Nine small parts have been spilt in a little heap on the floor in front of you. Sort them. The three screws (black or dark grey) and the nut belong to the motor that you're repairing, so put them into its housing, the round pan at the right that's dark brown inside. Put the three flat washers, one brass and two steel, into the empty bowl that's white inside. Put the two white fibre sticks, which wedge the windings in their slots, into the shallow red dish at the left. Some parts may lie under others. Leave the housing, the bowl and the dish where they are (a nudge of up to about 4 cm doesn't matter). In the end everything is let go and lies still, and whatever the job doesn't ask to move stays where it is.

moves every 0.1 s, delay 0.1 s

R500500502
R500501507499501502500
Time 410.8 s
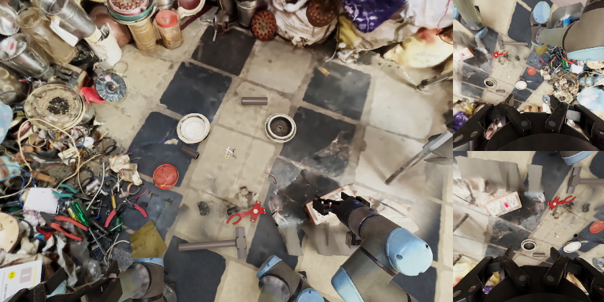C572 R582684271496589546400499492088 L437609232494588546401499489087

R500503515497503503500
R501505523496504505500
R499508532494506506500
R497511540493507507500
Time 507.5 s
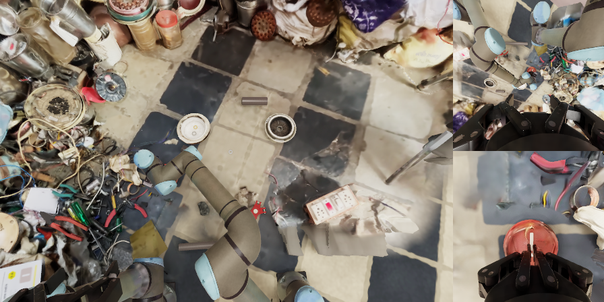C572 R417783307500600500407500536007 L437609232494588546401499489087

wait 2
R501499500500499500524
R501499500500499500524
R501498500500500500523
R500495500501500500510
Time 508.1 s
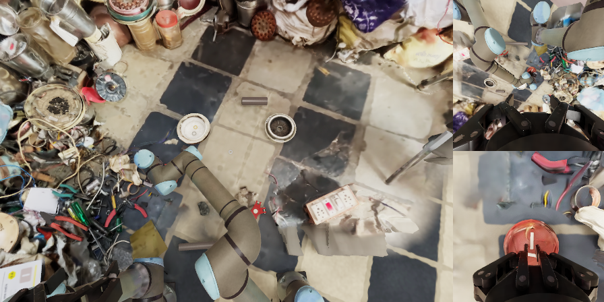C572 R418784307500600500407500536031 L437609232494588546401499489087

R500493500
R500491500
R514480506
R529469513
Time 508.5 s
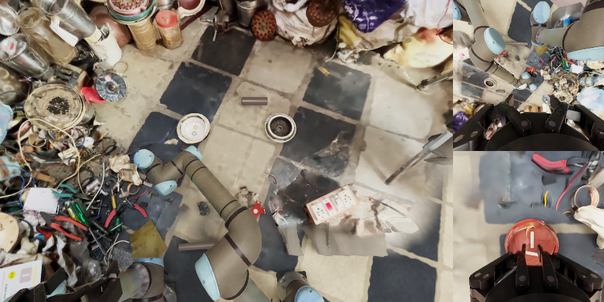C572 R418781307500600500407500536031 L437609232494588546401499489087

R542460518
R542461518
R542461518
R542461518
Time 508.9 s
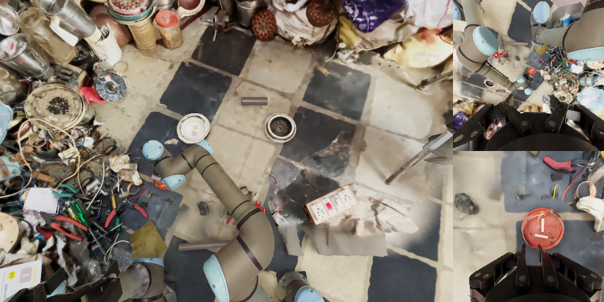C572 R434768314500600500407500536031 L437609232494588546401499489087

R527474511
R512487504
hold
hold
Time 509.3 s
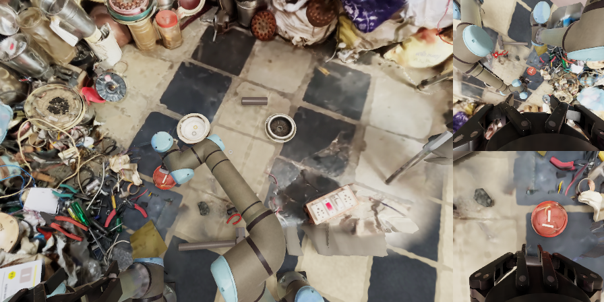C572 R440762317500600500407500536031 L437609232494588546401499489087

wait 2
R517504512
R563519541
R622537570
R599529553
R611531546
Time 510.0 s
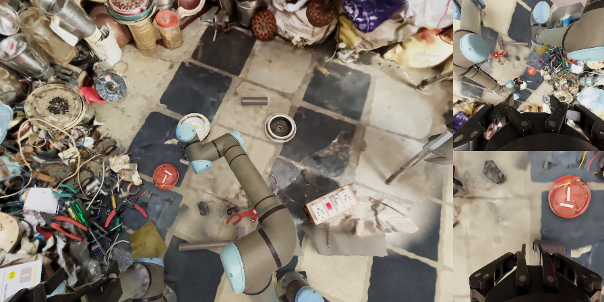C572 R472772335500600500407500536031 L437609232494588546401499489087

R613529537
R600527531
R558514514
R519504504
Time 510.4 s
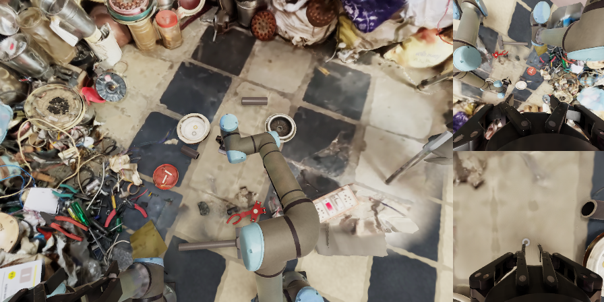C572 R501779344500600500407500536031 L437609232494588546401499489087

R516503504
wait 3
R499502498
R498504495
R497506493
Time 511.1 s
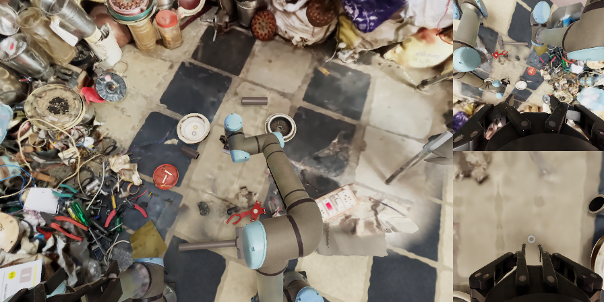C572 R505781345500600500407500536031 L437609232494588546401499489087

R497505494
R497504494
R498504495
R498503495
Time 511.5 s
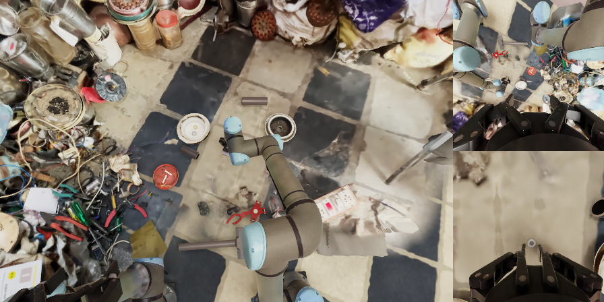C572 R504782343500600500407500536031 L437609232494588546401499489087

R498503496
R498503496
R498503496
R499502497
